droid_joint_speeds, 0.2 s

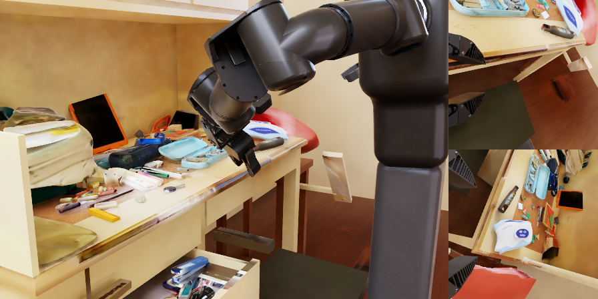R joints 35 -25 -78 -151 -28 70 70, 264 -440 402, 76 31 -57, 38 -92 0, 94. L joints -70 73 -96 -119 18 1 -36, 355 110 216, 8 -70 -71, -89 27 -36, 44. Camera -146 1137 528, 47 -85 -23, -88 -48 0

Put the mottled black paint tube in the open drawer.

[0.00, 0.00, 0.00, 0.00, 0.00, 0.00, 0.00, 0.00, -0.37, -0.91, -0.23, 0.45, 0.56, 0.34, 0.23, 0.53]
